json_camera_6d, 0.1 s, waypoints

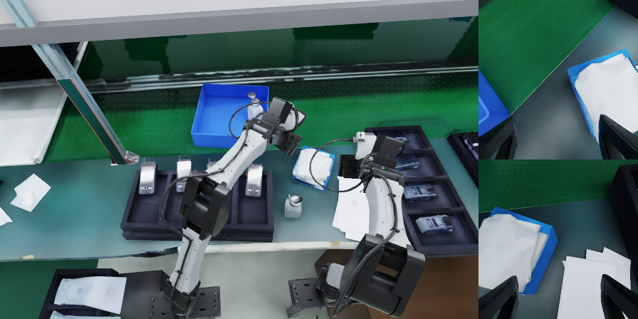R 358 10 857, 4 -17 98, 100 3 -4, 68. L 166 -71 911, 48 2 88, 72 56 -41, 68. Camera 889, -2 -56 -83
{"right": {"position": [0.358, 0.010, 0.857], "rotation": [0.021, -0.985, -0.170, 0.999, 0.028, -0.039], "gripper": 0.068}, "left": {"position": [0.166, -0.071, 0.911], "rotation": [0.501, -0.826, -0.259, 0.719, 0.564, -0.407], "gripper": 0.068}}

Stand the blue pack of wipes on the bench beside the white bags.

{"done": true}
